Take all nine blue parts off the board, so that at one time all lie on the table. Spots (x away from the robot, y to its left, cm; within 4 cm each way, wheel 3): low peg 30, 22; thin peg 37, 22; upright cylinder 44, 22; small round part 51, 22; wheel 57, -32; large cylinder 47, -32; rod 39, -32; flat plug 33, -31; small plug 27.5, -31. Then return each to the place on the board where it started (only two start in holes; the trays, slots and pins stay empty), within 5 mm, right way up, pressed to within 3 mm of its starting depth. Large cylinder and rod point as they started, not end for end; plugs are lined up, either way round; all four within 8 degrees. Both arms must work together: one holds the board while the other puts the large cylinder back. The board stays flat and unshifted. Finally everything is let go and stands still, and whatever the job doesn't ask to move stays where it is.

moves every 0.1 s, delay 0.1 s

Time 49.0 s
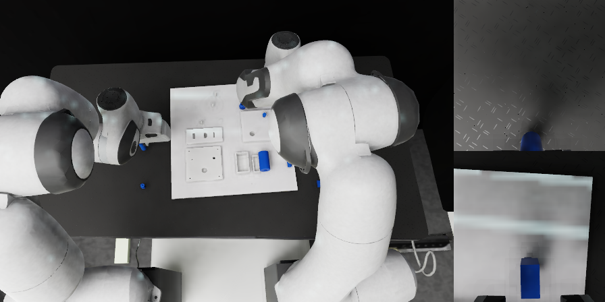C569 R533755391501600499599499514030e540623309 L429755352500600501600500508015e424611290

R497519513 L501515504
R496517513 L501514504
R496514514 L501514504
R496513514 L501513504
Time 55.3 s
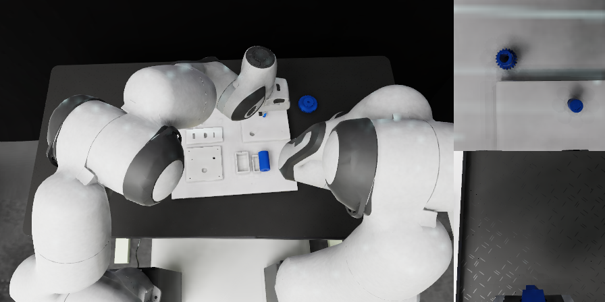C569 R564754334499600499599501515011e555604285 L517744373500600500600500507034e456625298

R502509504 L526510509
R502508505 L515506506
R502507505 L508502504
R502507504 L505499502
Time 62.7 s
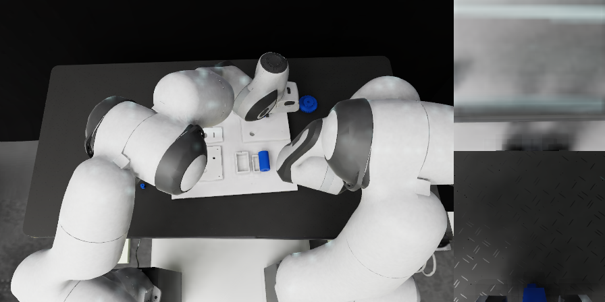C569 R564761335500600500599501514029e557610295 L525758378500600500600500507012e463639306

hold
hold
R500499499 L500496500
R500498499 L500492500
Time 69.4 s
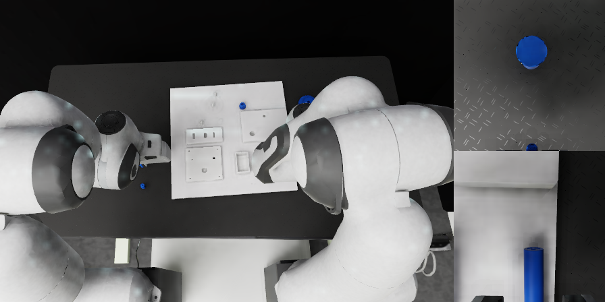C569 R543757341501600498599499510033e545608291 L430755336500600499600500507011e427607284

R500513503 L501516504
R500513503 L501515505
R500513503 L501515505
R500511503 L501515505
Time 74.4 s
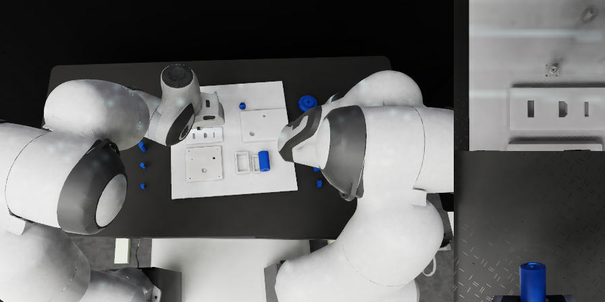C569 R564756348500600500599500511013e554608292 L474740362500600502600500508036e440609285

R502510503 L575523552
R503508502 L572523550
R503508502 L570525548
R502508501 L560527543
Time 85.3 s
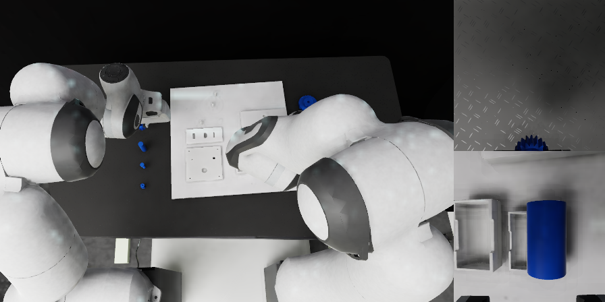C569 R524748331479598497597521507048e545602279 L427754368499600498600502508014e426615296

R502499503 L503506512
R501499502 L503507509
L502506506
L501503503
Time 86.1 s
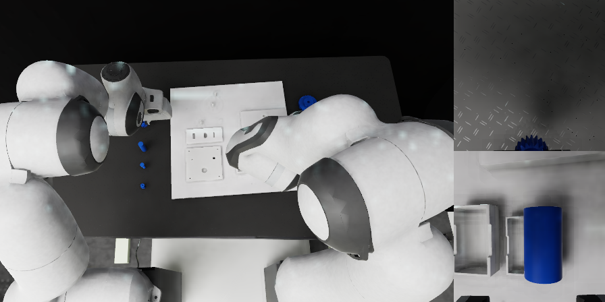C569 R524748332480598499598520507048e545602279 L428757371500600500600500507014e426618299

L500497498
L500497498
L500497498
L500497498
L500497498
L500497498
L500497498
L500497498
L500497498
L500498498
L500499497
L500500497
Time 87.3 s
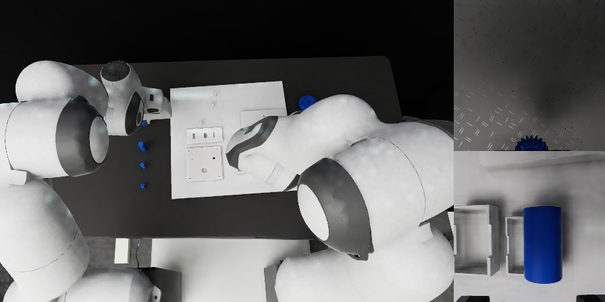C569 R524748332480598499598520507048e545602279 L428756372500600500600500507014e426617298

L500500497
hold
hold
R500507509 L500504500
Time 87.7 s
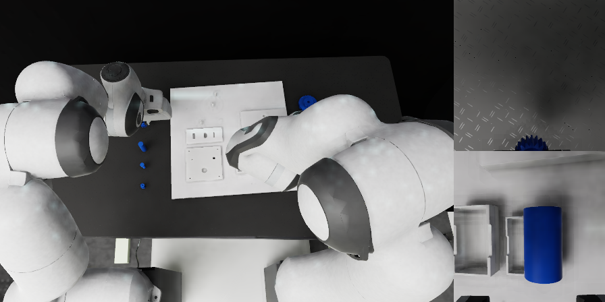C569 R524748332480598499598520507048e545602279 L428756371500600500600500507014e426617298

R499512517 L500508500
R499514520500499500500 L500510500
R499521523 L500512501
R499526522 L500513503
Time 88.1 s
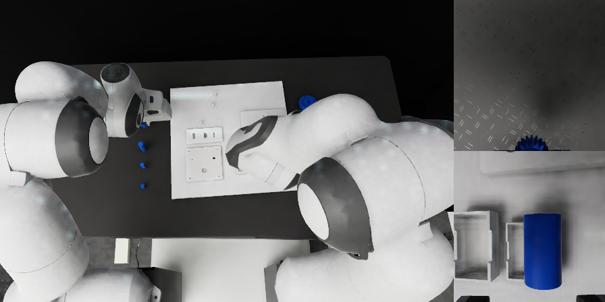C569 R524748334480598500598520507048e545602280 L428756370500600499600500507014e426617298

R499529521 L500514504
R499529518 L500515504
R499527515 L500515504
R500526512 L500515505
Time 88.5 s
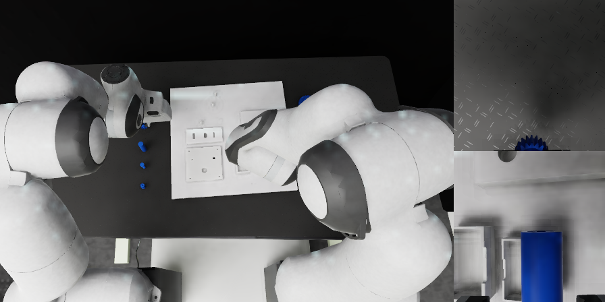C569 R524751337480598500598520506048e546604286 L428757370500600499600500507014e426617298

R501524511 L500515505
R501524510 L500515505
R501524510 L500515506
R501521510 L500514506
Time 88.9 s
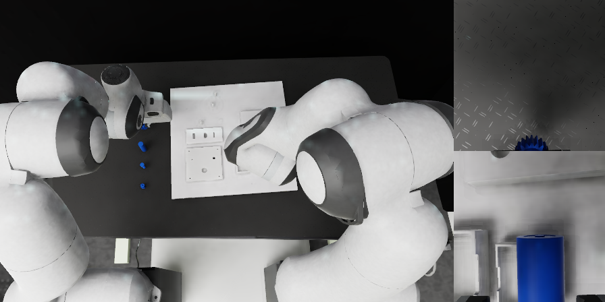C569 R524754337480598499598520506048e546607290 L428758369500600499600500507014e426617299

R501519509 L500514506
R500516509 L500513506
R500514509 L500513506
R500513509 L499512506
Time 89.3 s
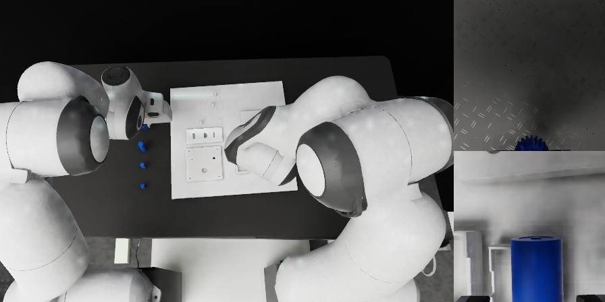C569 R524756337480598499598520505048e547608292 L428759369500600500600500507014e426618300

R500513509 L499509506
R500513507 L499505506
R500512503 L499501505
R500510500 L499498503
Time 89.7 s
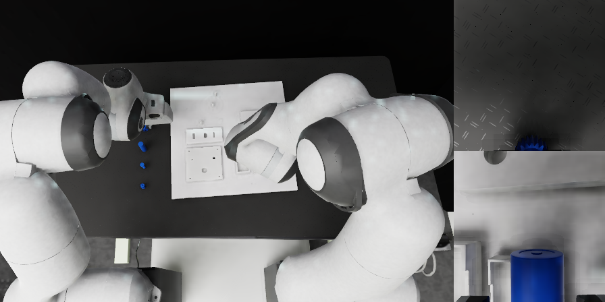C569 R524757340480598500598520507048e547609294 L428762370500600500600500507014e426620301

R501506499 L500497501
L500498499
R501497499 L500499498
R501496499 L500499498
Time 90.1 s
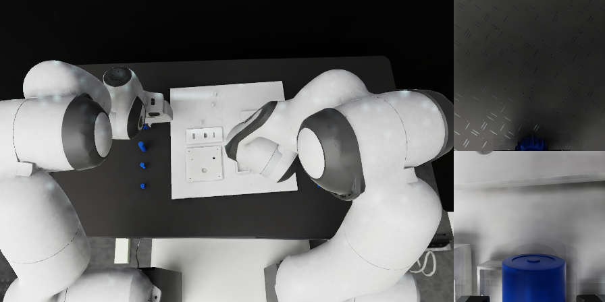C569 R523761340479598498598521507048e548612298 L428761371500600500600500507014e426620302

R501495499 L500499498
R501495499 L500499498
R501495499 L500499498
R501495499 L499499498
R501495499 L499499498
R500496498 L500499498
R500497497 L500499498
R500498496 L500498498
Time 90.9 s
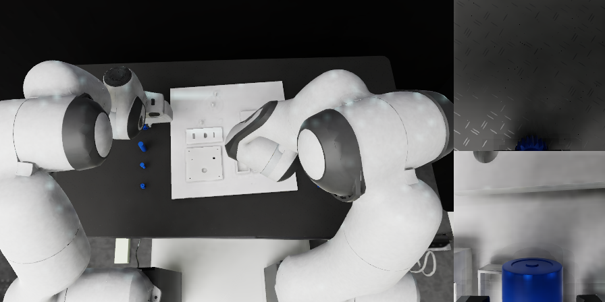C569 R524760341479598499598521507048e548611297 L428762371500600500600500507014e426620302

R499500495 L500498499
R499500495 L500498499
R499500497 L500498499
L500498499
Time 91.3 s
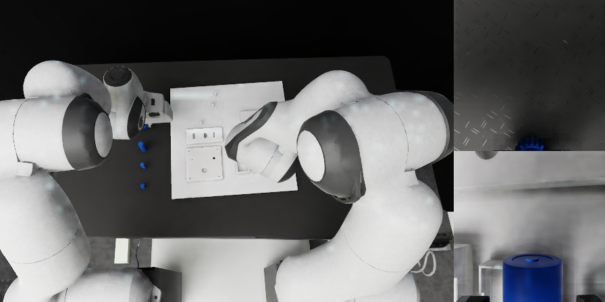C569 R524760340480598499598520508048e548611297 L428762371500600500600500507014e426620302

L500498499
L500498499
L500498499
R500500500499501501460 L500498499500500500519
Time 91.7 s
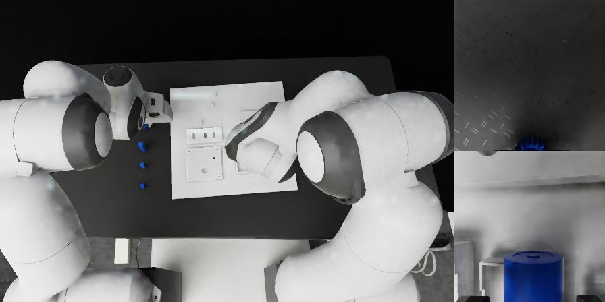C569 R524759339480598499598520508048e547611296 L428762371500600500600500507014e426620302

R500500500499500501460 L500498499500500500519
R500500501500500500467 L500498499500500500518
R499500501500500500469
R499500501500500500469
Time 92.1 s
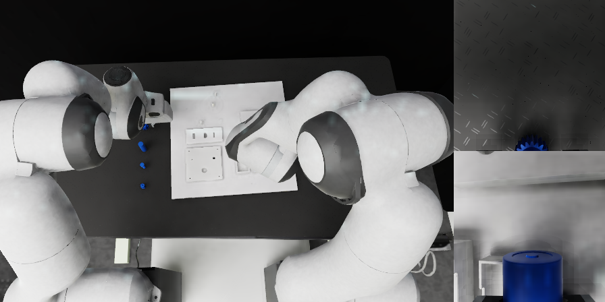C569 R524759339479598498598521508032e547611296 L428761371500600500600500507034e426620302

R499500501500500500469
hold
R499494501 L500494499
R500488501 L500488500
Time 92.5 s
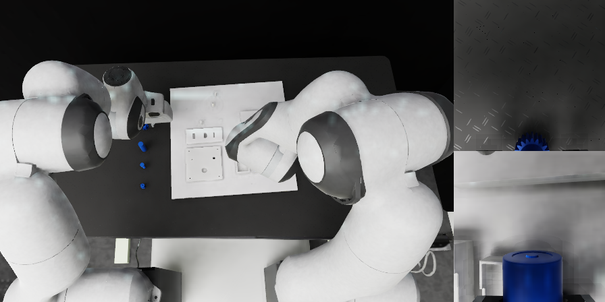C569 R524759339479598498598521507032e547610295 L428761371500600500600500507034e426619301

R503476503 L500475496
R507465504 L500464492
R524463513 L501461472
R539464520 L501461453
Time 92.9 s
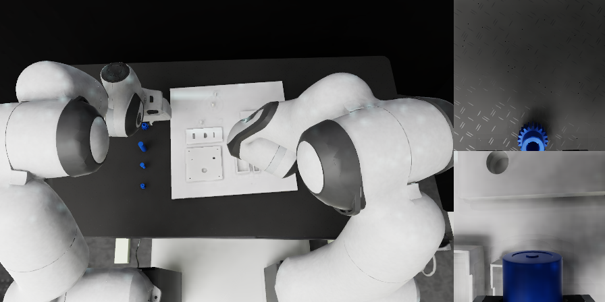C569 R525753342479598497597521508032e548607290 L428754370499600499600501507034e426615295

R554474528 L502470433
R562485534 L501479421
R564496540 L501488417
R564504545 L502493417502499499500
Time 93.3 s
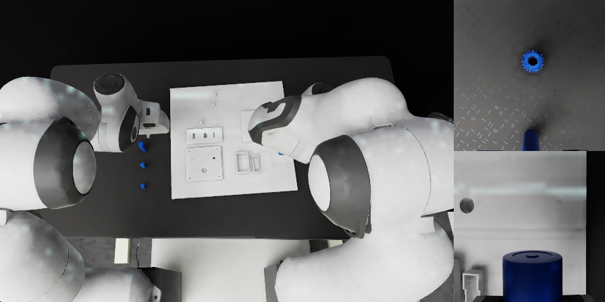C569 R541744350481598498598519507032e551603283 L429747349499600497600501506034e427606282

R561513546 L502499422503498499500
R557522546 L503502428503498499500
R544534539 L503506442504498499500
R533543533 L503509454504498499500
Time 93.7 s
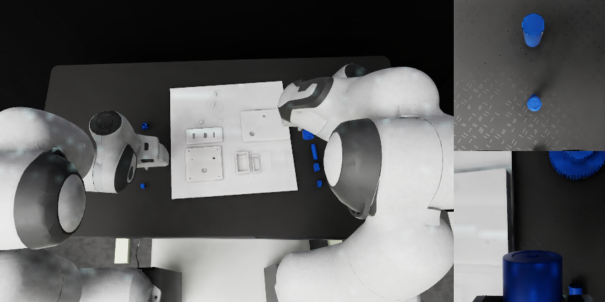C569 R557743360481598499598519506032e556605287 L430748328499600497600501506034e427601272

R518544523 L503511473503498499500
R509540516 L503512488503499499500
R504530512 L503508500503499500500
R503520511 L503506507
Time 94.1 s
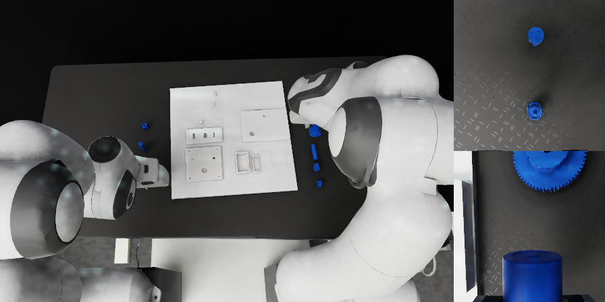C569 R562752365480598496598521506032e559611296 L430751316500600498600500507034e428600270

R503514510 L503506508
R503511510503498500490 L502506509
R503511510503498500490 L501506508
R503511509 L501506508
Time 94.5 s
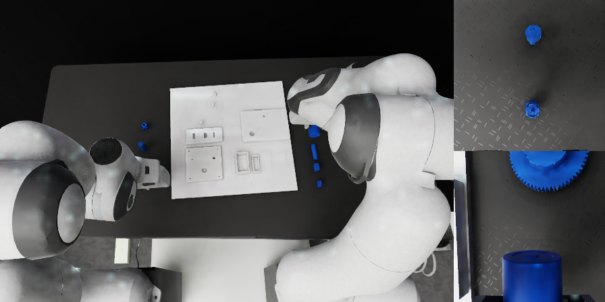C569 R563753366480598497598520506032e560612298 L431751316500600499600501507034e428601270

R502511508 L501506507
R501510506 L501506506
R500507504 L501505506
R500503502 L501503505
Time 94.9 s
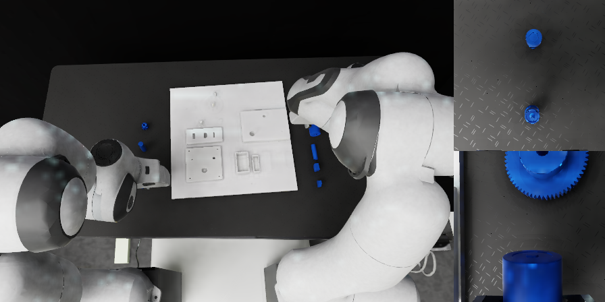C569 R563755367480598498598520508032e561614300 L431752317500600500600500508034e428601272

L500501504
R499496500 L500499502
R498496499
R498496499 L500498499
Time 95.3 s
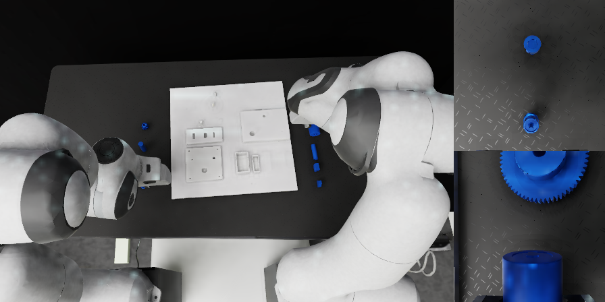C569 R563756368480598498598520508032e561615301 L431753318500600500600500508034e428602274

R499496498 L500498499
R500496498 L500498499
R500496498 L500498499
R500496498 L500498499
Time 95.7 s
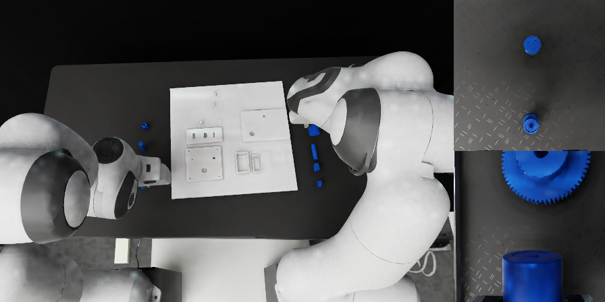C569 R563756368479598498598521508032e561615301 L431753318500600500600500508033e428602274

R500496498 L500498499
R500497497 L500498499
R499498497 L500498499
R499499496 L500498499
R499500496 L500498499
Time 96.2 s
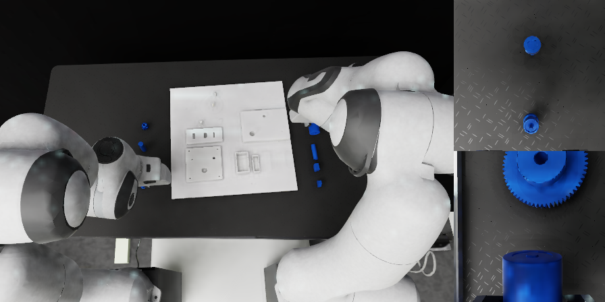C569 R563755369479598499598521508032e561614301 L431753318500600500600500508033e428602274

R499500496 L500498499
R499500497 L500498499
L500498499
L500498499
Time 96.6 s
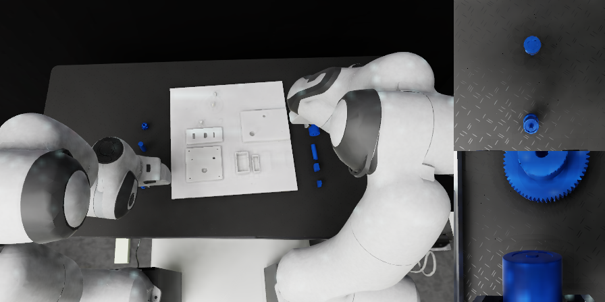C569 R563756367479598498598521508032e561614300 L431753318500600500600500508033e428602274

R500504500 L500498499
R500507501 L500498499
R500510501 L500498498
R500513501 L499498498
R500515502 L499499498
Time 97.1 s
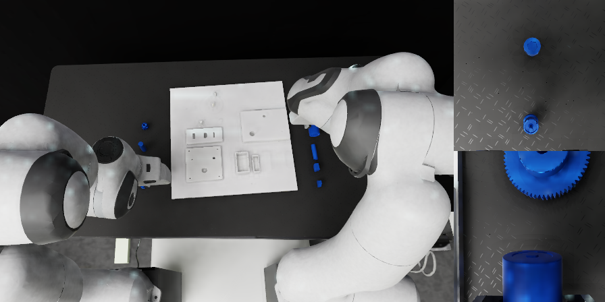C569 R563756367479598498597521508032e561614300 L431753319500600500600500508033e428602274

R500516503
R500517504
R501518504
R501516505
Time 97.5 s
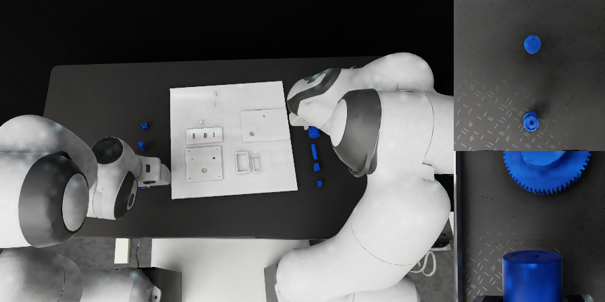C569 R563757366479598498597521508032e561614301 L431752318500600500600500508033e428602273

R500515505
R500513506
R500512507
R500512507
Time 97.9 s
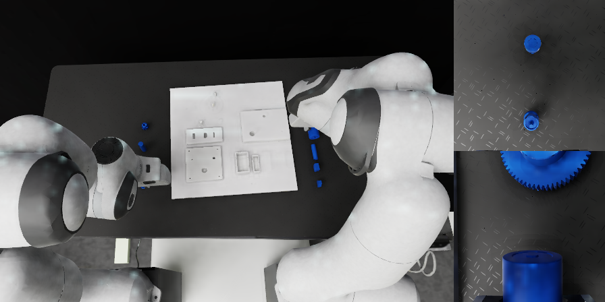C569 R563758366479598497597521508032e561615302 L431752318500600500600500508033e428602273

R500512507
R500511506
R501509506
R501505506
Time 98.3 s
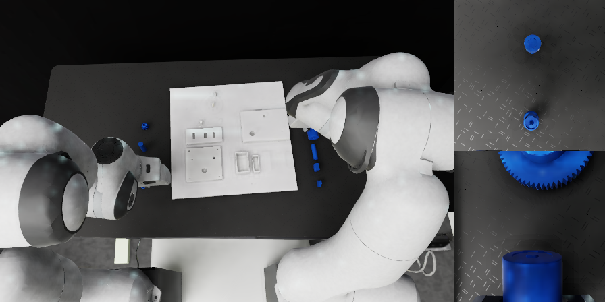C569 R563760366480598498598520508032e561616303 L431752318500600500600500508033e428602273

R502501505
R501499503
hold
hold
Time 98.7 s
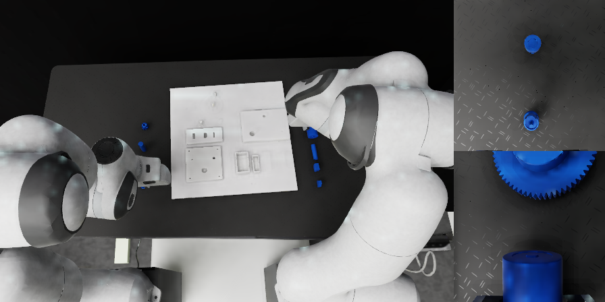C569 R563761368480598499598520508032e562617304 L431752318500600500600500508033e428602273

R501499498
R500499498
R500499498
R499499499
R499499499
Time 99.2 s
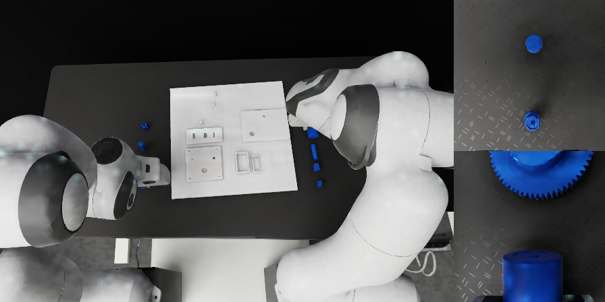C569 R563761368479598499598521508032e562618304 L431752318500600500600500508033e428602273

R499499499
R499499498
R500499498
R500499498
R500499498
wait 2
R500499499499500500517
R500499499499500500517
R500499499499500500517
hold
R501498501
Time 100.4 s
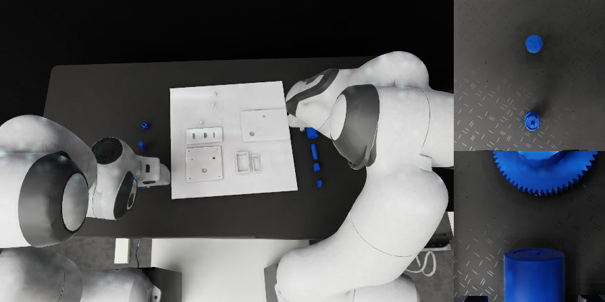C569 R563761367479598498597521508049e562618304 L431752318500600500600500508033e428602273

R501498501
R501498501
R501498501
R501494501
R501489501
R500480501
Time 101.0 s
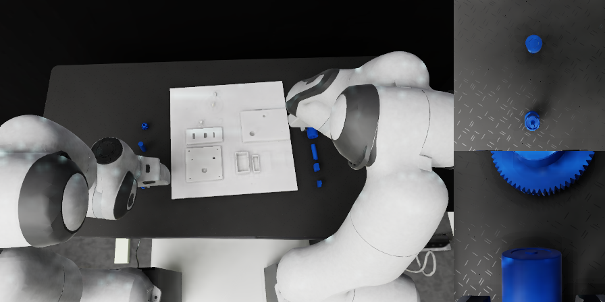C569 R563761367479598498597521508047e562617304 L431752318500600500600500508033e428602273

R499472500
R499469511500500495500
R499468521500500491500
R498477532500500488500
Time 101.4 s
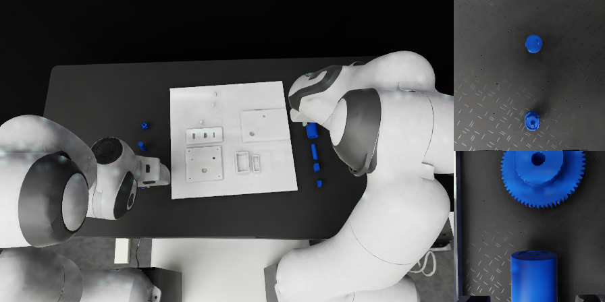C569 R564753370481598498598519507047e560614300 L431752318500600500600500508033e428602273

R496487541501500486500
R497498541500500486500
R499505538500500486500
R501512530499500490500
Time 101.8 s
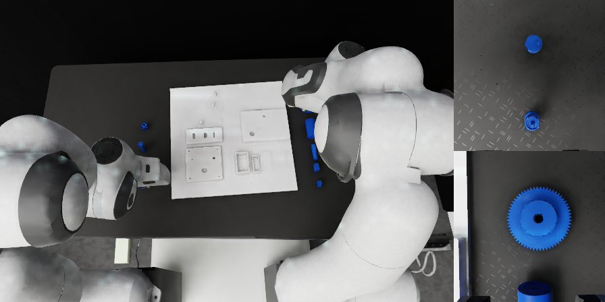C569 R562747379493600500599507507047e555613300 L431752318500600500600500508033e428602273

R502516523499499493500
R503516516499499496500
R504514510499499497500
R503511507
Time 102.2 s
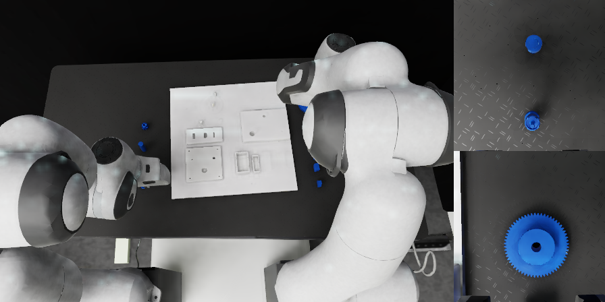C569 R562748385498600500600502507047e552616303 L431752318500600500600500508033e428602273

R502508506
R501507505
R500507505
R500508504
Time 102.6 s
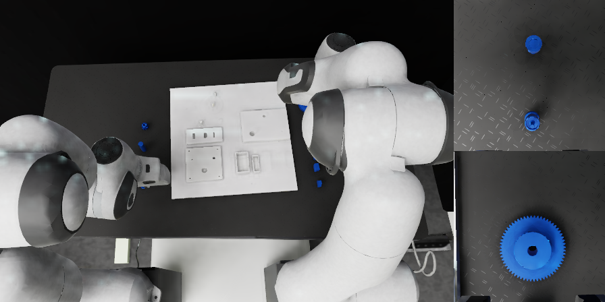C569 R563748386499600500600501507047e552616304 L431752318500600500600500508033e428602273

R500507503
R500505502
R500502502
hold
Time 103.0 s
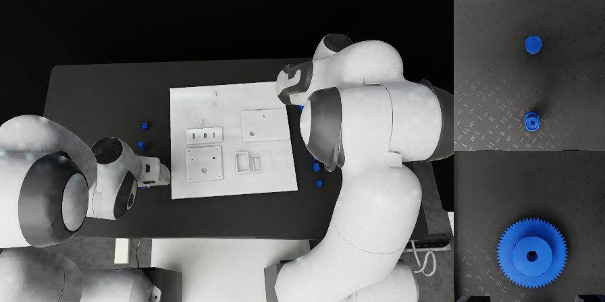C569 R563751386500600499600500508047e552618305 L431752318500600500600500508033e428602273

R500498500
R500497499
R500498499
R500498499
R499498499
R499498499
R499498499
R500498499
R500498499
R500498499
R500498499
R500498499
R500498498
R500498498
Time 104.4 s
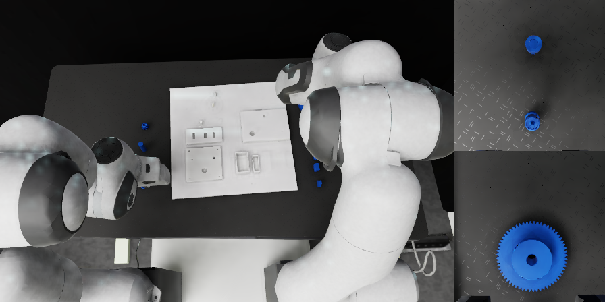C569 R563750387500600499600500508047e552618306 L431752318500600500600500508033e428602273

R500499498
R500500497
R500508504
R500514510
R500515511
R500520513
